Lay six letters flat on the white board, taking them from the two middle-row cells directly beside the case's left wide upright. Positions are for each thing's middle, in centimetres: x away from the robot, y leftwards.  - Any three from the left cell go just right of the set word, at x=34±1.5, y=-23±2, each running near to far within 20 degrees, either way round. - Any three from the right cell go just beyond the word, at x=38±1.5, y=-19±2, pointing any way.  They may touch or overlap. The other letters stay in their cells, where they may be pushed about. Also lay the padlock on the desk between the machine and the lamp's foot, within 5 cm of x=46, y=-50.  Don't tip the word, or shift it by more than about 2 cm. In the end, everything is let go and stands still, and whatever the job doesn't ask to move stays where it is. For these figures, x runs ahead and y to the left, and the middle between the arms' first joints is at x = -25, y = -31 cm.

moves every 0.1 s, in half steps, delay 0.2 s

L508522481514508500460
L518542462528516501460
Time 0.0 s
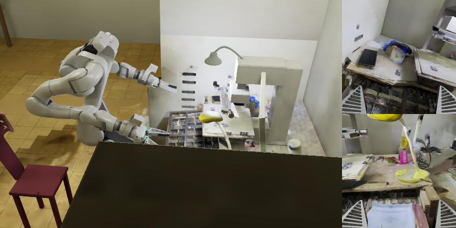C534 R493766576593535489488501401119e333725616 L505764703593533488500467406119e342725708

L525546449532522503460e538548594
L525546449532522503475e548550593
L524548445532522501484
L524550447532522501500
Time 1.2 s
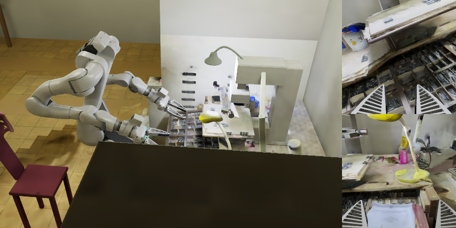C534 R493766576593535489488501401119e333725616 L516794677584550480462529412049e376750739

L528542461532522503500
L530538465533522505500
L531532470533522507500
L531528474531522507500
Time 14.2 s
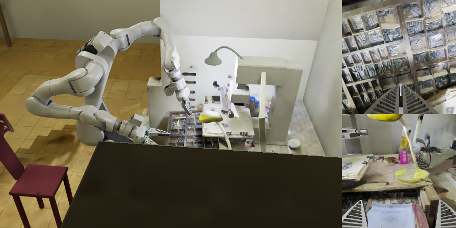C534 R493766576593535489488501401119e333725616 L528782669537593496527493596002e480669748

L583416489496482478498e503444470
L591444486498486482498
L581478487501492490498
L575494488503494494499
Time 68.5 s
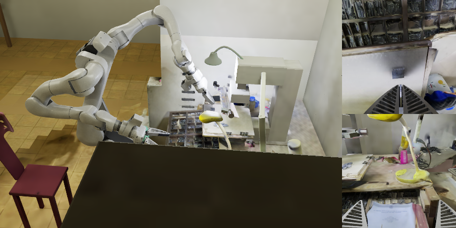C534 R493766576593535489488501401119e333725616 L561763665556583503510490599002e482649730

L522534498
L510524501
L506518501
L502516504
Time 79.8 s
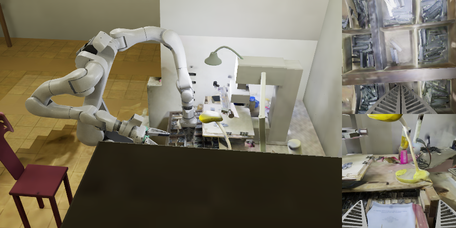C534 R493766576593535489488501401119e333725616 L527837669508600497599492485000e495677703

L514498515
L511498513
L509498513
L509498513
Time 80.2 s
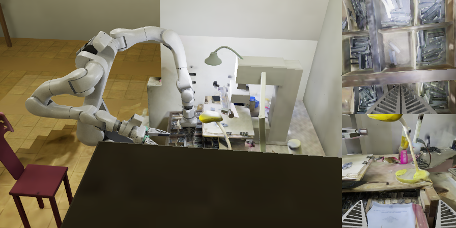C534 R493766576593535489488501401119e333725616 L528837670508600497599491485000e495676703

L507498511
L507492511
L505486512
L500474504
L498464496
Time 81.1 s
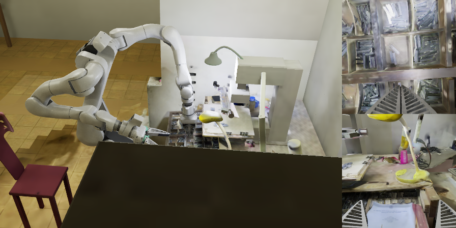C534 R493766576593535489488501401119e333725616 L527831671510600498598490486000e494671705

L494486505495466494516
L492490505496466496500
L490496505498480500500
L494500503500494500500
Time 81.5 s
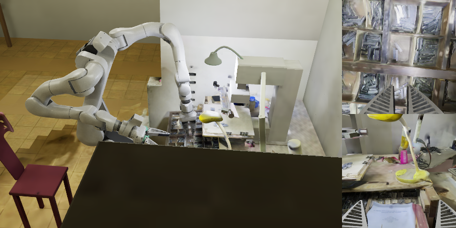C534 R493766576593535489488501401119e333725616 L528826670515599497599485506021e493669709

L496500500
L494500501
L494500501
L496500500
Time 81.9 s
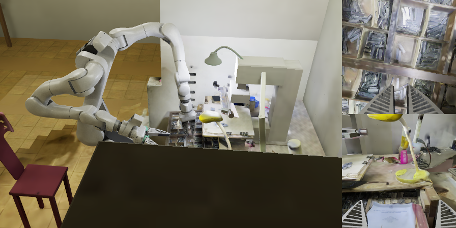C534 R493766576593535489488501401119e333725616 L527826670516599498598485511021e493669711

L496498500
L496498500
L496500500
L496500500
L496498500
L496498500
L496500500
L494508497500504502487
L491516495502510504487
L498522496502508504495
L502526496
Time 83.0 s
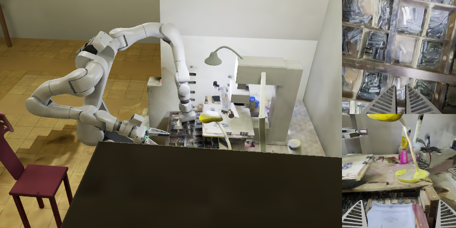C534 R493766576593535489488501401119e333725616 L527827670515599498598485509010e494670710

L502526498
L498524500
L498520500
L498516500
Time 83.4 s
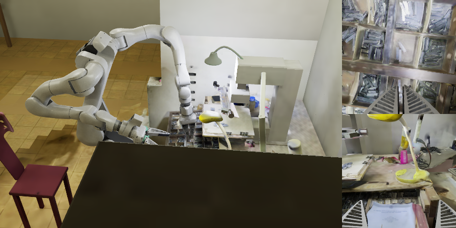C534 R493766576593535489488501401119e333725616 L528831670514599498599486507006e494673708

L498514500
L498512500
L498510500
L496510500
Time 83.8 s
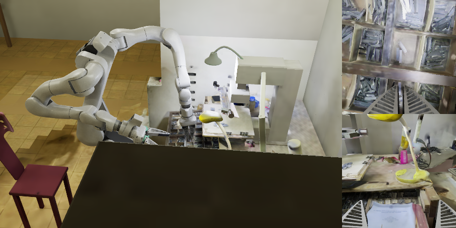C534 R493766576593535489488501401119e333725616 L528834670514599498599486507006e495676707

L496508500
L498506500
hold
hold
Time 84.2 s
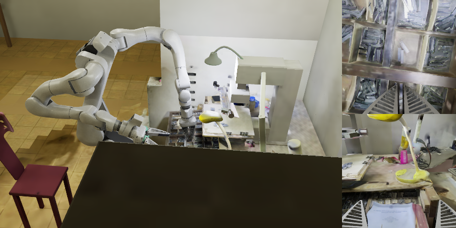C534 R493766576593535489488501401119e333725616 L527836670514599498599487507006e495677706

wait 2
L500504500
L502506500
L500506500
L498504500
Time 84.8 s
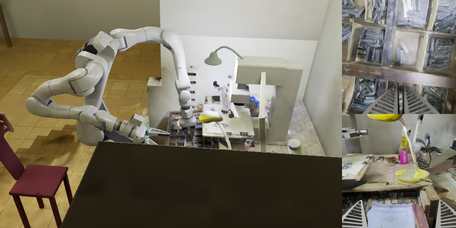C534 R493766576593535489488501401119e333725616 L528837670514599498599486507006e495677706

L498504500
hold
hold
L500502500
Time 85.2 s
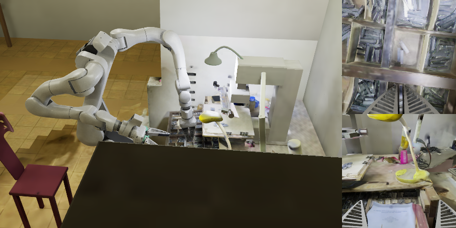C534 R493766576593535489488501401119e333725616 L528837670514599498599487507006e495678706

hold
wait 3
L500502500500500498493
L500502500500500498493
L500500500500500500500
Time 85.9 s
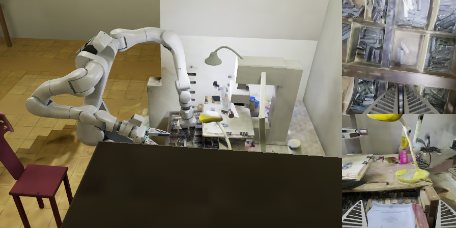C534 R493766576593535489488501401119e333725616 L528837670514599498599487507005e495678706

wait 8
L500496500
L500492502500500498497
L496474502
L494456503
L498440502
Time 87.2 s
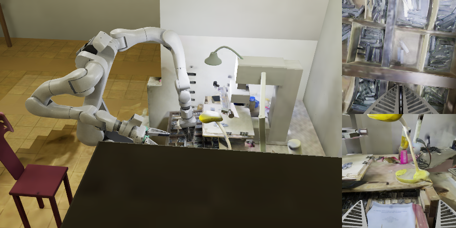C534 R493766576593535489488501401119e333725616 L527836670514599498599486507003e495677707

L498428500
L498424498
L498424498
L502450498
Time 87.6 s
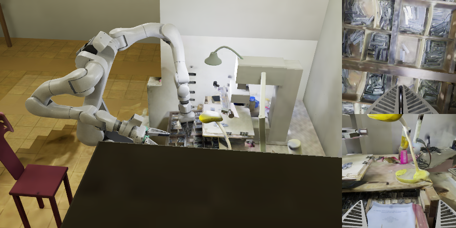C534 R493766576593535489488501401119e333725616 L525826670514599498599487507003e493669710

L504478498
L500494498
L500496498
L500496498
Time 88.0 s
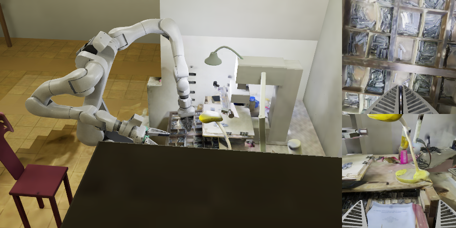C534 R493766576593535489488501401119e333725616 L525818670514599498599486507003e492662712

L500496498
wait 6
L498482498496484496497
L496464496493468493497
L500454500493464489497
L502452500493464489497
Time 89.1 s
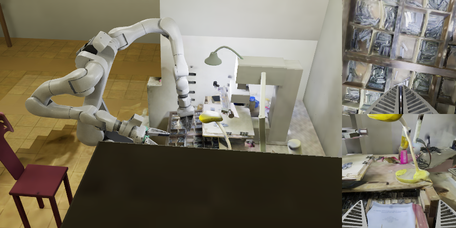C534 R493766576593535489488501401119e333725616 L524815669516599497598485515003e491661714

L504444498491464489497
L508438495489464489497
L513432493487466489497
L515428492485466488497
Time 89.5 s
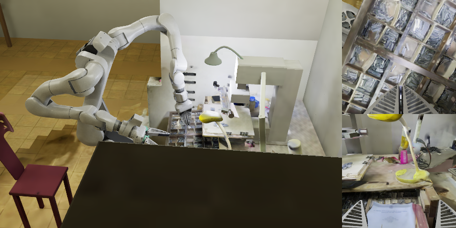C534 R493766576593535489488501401119e333725616 L524805670524597497589480541003e488657722

L515426494485464488497e470482560
L515426492483464488497e470486558
L513428495483464490497
L513426495485464490497
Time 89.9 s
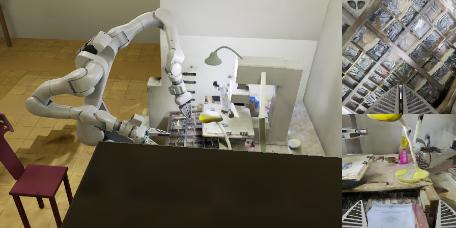C534 R493766576593535489488501401119e333725616 L526791668532595495574479564003e483652732

L521426494485466488497
L523428493485466488497
L529432493485464488497
L537434492487464487497
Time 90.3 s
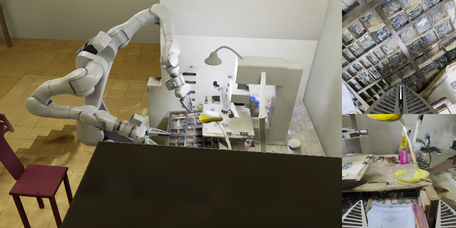C534 R493766576593535489488501401119e333725616 L528776668540592494554483582003e477649739

L555444490487464487497
L569452487488464485497
L575474488493472489497
L573498490495480492497
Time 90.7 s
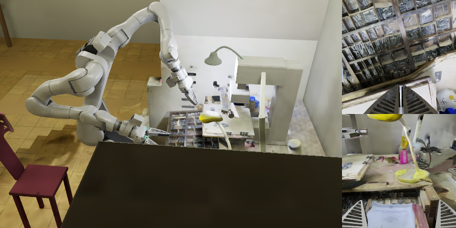C534 R493766576593535489488501401119e333725616 L537763666549587496530488595003e475646740

L574506492497484494497
L546506493498490496497e514490458
L545510491500490496497e513490454
L567502491499488494497
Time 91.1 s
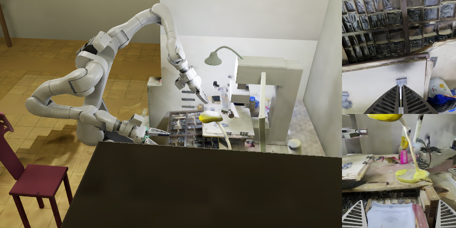C534 R493766576593535489488501401119e333725616 L551762664554584500516490598003e479647734

L575508488499488494497
L557530492500492496497
L541542492
L524536497
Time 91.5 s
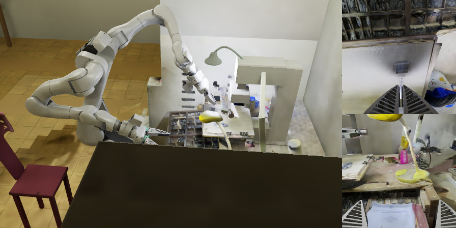C534 R493766576593535489488501401119e333725616 L563762663557582504508490599003e483647726

L510526503e508502477
L506520503e504498479
L508504499
L506504501
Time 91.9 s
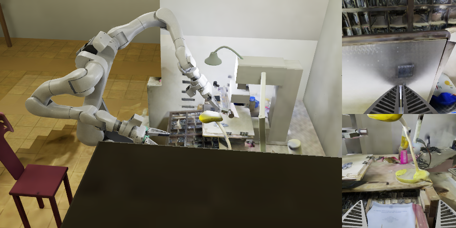C534 R493766576593535489488501401119e333725616 L567769662557582504507490599003e485650721

L504506504500498500514
L504504502500498500505
L502504502
L500504502
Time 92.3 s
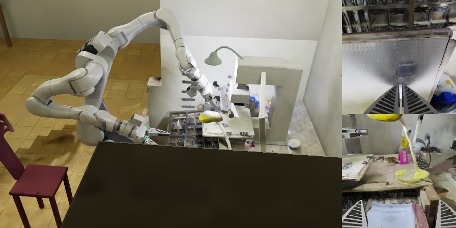C534 R493766576593535489488501401119e333725616 L568769662557582504507490599007e485649720

L500504502500498500506
L500504502500498500506
L498496502e495488490
L498490502e493484493
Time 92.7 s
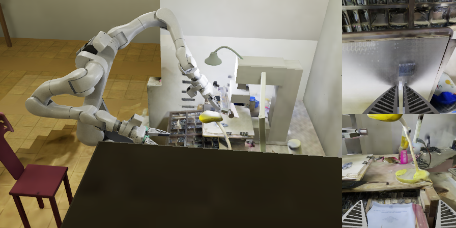C534 R493766576593535489488501401119e333725616 L568769662557582504507491599008e485649720

L496466500500500498512
L488456501500500498512
L492468503502500498507
L500488502
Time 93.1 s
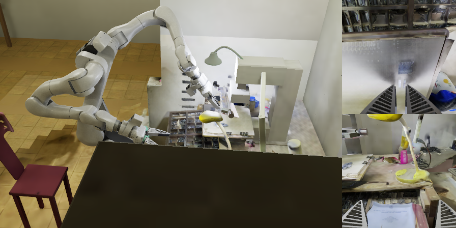C534 R493766576593535489488501401119e333725616 L566765662557582504506491599018e484647720

hold
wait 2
L470498505498502502500
L441494508494502505500
L429492514495500507500
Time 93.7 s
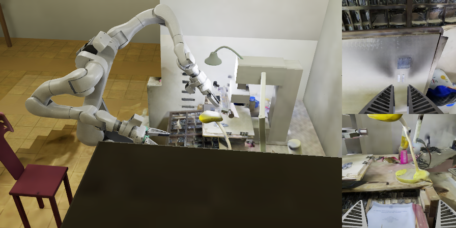C534 R493766576593535489488501401119e333725616 L565763662557582504507490599021e482644721

L457494511
L457496511496500502500
L439500515494502505500
L429498514495502507500
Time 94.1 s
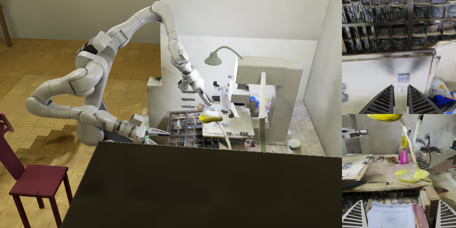C534 R493766576593535489488501401119e333725616 L553762663554584501508493599021e479642728

L457494509e480482516
L459512510496500504500e487488509
L449524510497502506500
L439532511497502510500
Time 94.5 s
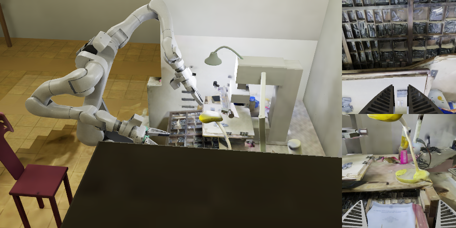C534 R493766576593535489488501401119e333725616 L541762666551586498510496599021e475640734

L464520506497500506500
L478536504499500508500
L477558507499500512500
L471574509502502514500
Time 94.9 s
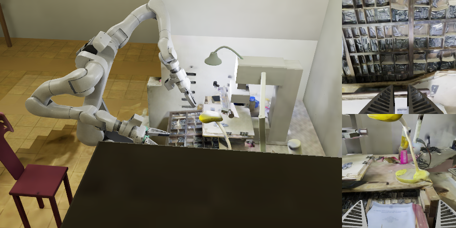C534 R493766576593535489488501401119e333725616 L532768667546589496511499599021e474641737

L481550506501502508500
L487552505501502510500
L490566505501500512500
L489580507503500514500
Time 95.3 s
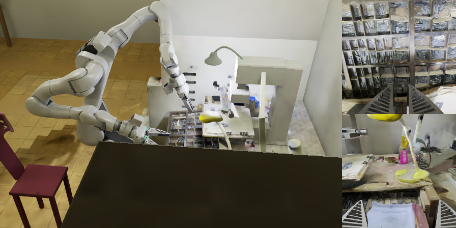C534 R493766576593535489488501401119e333725616 L528778668539592496512499599021e478645735

L488556505503502510500
L489558507501502510500
L491570507501502512500
L489580509503500514500
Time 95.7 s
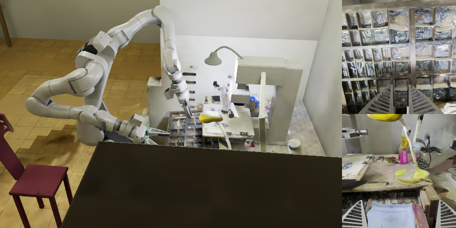C534 R493766576593535489488501401119e333725616 L527790669532595497512499599021e482651732

L491556507503500508500e519540492
L492558505501500508500e519544494
L498570504501500512500
L499576506501500512500
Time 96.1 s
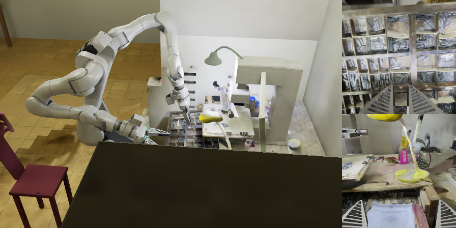C534 R493766576593535489488501401119e333725616 L526802669526597498513499599021e487658729

L496554502501500508500
L498546504501500508500
L502544502501500506500
L502540502501500506500
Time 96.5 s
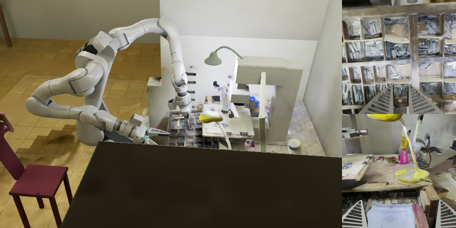C534 R493766576593535489488501401119e333725616 L527813670520598498513499599021e490665725

L500534500
L500528500500500504500
L500522500
L500518500
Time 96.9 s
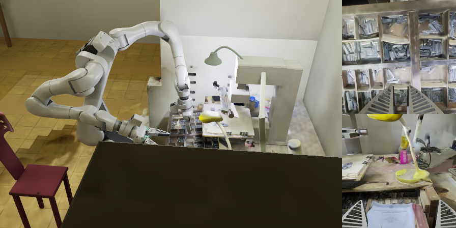C534 R493766576593535489488501401119e333725616 L528820671517599498512499599021e492670722

L498516500500500504500
L500516500
L500516500e502518500
L498516500e502518502
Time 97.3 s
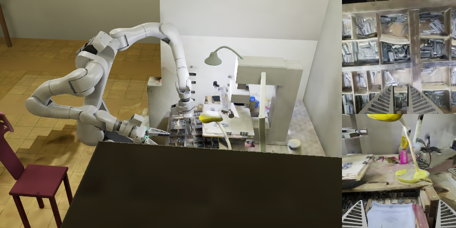C534 R493766576593535489488501401119e333725616 L529823671515599499512499599021e493672721

L496514504
L498508504
L500504502
hold
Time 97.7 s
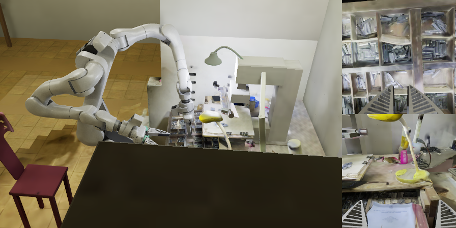C534 R493766576593535489488501401119e333725616 L529825670514599498512500599021e493674721

L500504502
L500504502
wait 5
L500510498498494502478
L502518498496488502478
L502524498496492502495
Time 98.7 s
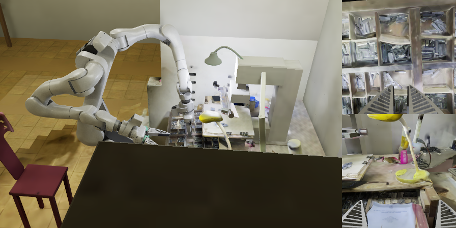C534 R493766576593535489488501401119e333725616 L529826671514599499512500599013e493675721

L506526499
L508526499
L506524499
L506518497
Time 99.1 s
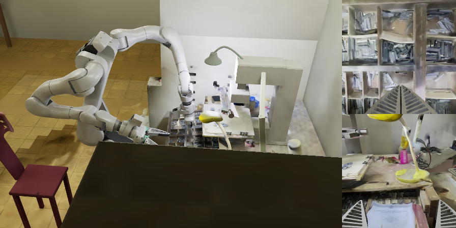C534 R493766576593535489488501401119e333725616 L530830670513599497507502600000e494678720

L504510498
L502508498
L504510500
L504510500
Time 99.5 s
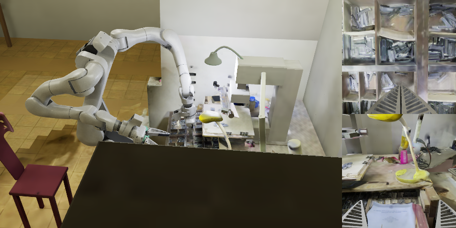C534 R493766576593535489488501401119e333725616 L531833670513599497507502600000e494681718

L502510498
L500510498
L498508498
L498506498
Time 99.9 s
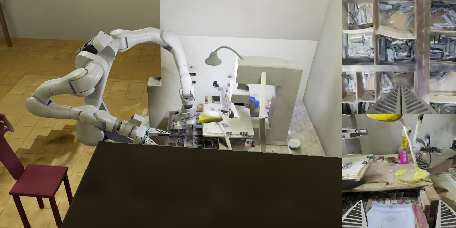C534 R493766576593535489488501401119e333725616 L532835670513599497507502600000e494682717

hold
hold
hold
hold
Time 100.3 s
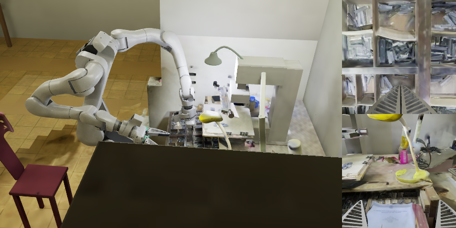C534 R493766576593535489488501401119e333725616 L531836670513599497508502600000e494683717

hold
L504502500
hold
hold
L498502500
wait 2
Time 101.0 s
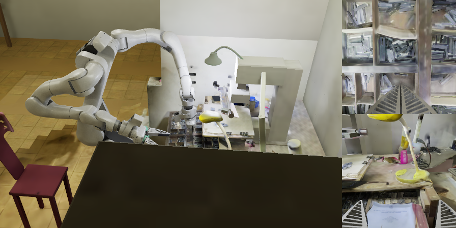C534 R493766576593535489488501401119e333725616 L532836670513599497508502600000e495683717

hold
L496502502
L494502503
L492502505
L491504507
L489504507
L489504509
L487504511
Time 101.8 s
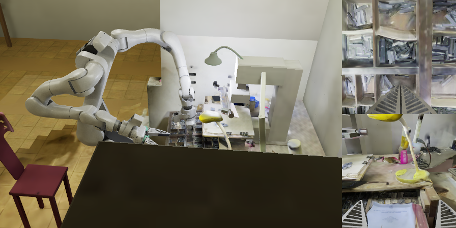C534 R493766576593535489488501401119e333725616 L531837670514599497508502600000e494683717

L485504512
L489502511
L491502509
L493502509
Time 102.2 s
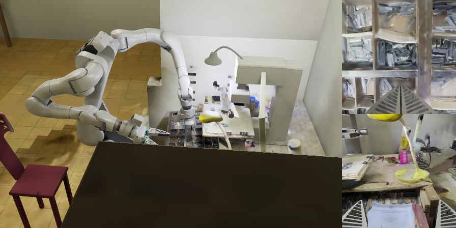C534 R493766576593535489488501401119e333725616 L530837670514599496508503600000e494683718

L495500509
L495500509
L495500509
L495500509
L495498509
L495492507
L497488506
L498474504
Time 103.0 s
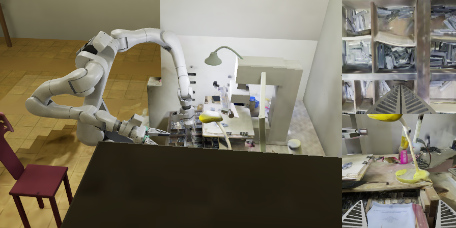C534 R493766576593535489488501401119e333725616 L529837671513599497508502600000e494683719

L496464504
L496458504
L496458504
L498470502500482500523
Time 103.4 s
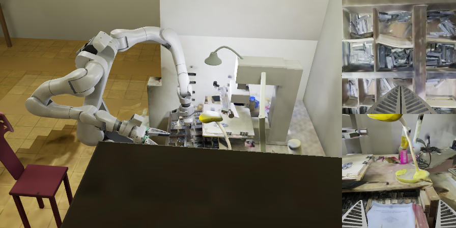C534 R493766576593535489488501401119e333725616 L528832671513599497508502600000e494680721

L500484500496466500523
L502492498494460499516e495514529
L496498500496460500500
L494500501496458502500
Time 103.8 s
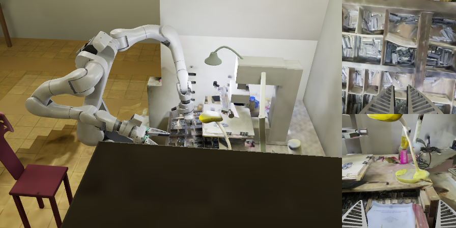C534 R493766576593535489488501401119e333725616 L528827671514599497493504600020e493677724

L496498500494458503500
L496498502494460503500
L496498502496460502500
L496498500496460500500
